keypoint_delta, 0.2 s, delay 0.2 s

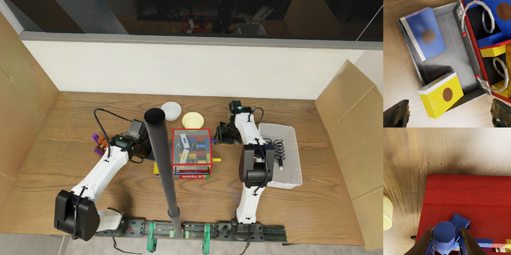R 135 892 493, -43 90 1, 2 2 -100, 21. L -141 845 405, 36 89 30, 91 -26 -31, 69. Camera 1008, 2 84 54, 100 -2 0

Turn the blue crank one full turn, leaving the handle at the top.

R501499486498501493498499502 L500500500504499498496501501
